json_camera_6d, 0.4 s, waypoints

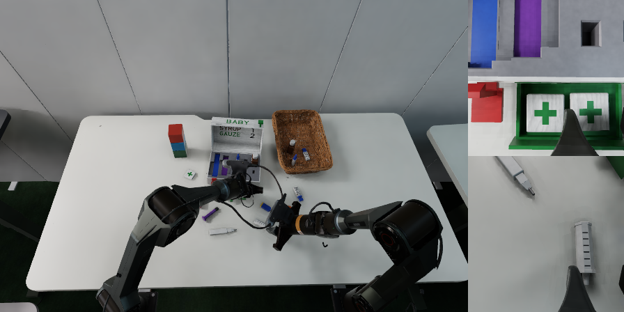R 127 224 939, -52 21 83, 49 -73 48, 36. L 14 120 1028, 3 16 99, 100 7 -4, 39. Camera 963, 1 -55 -84
{"right": {"position": [0.127, 0.224, 0.939], "rotation": [-0.702, -0.656, -0.275, 0.488, -0.726, 0.484], "gripper": 0.036}, "left": {"position": [0.014, 0.120, 1.028], "rotation": [0.078, -0.985, 0.152, 0.997, 0.072, -0.042], "gripper": 0.039}}

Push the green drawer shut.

{"right": {"position": [0.127, 0.224, 0.939], "rotation": [-0.702, -0.656, -0.276, 0.488, -0.726, 0.484], "gripper": 0.036}, "left": {"position": [0.014, 0.115, 1.014], "rotation": [0.087, -0.984, 0.154, 0.996, 0.081, -0.045], "gripper": 0.039}}
